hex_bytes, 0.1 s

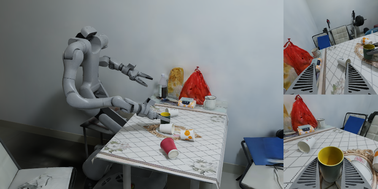R 163 799 1707, 76 47 44, 50 0 -87, 73. L 57 636 2038, 87 39 -29, -41 28 -87, 94. Camera 878, 0 34 94, 100 0 0

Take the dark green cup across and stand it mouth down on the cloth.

89F7D97C28008008006F380582E81B7F981D821377
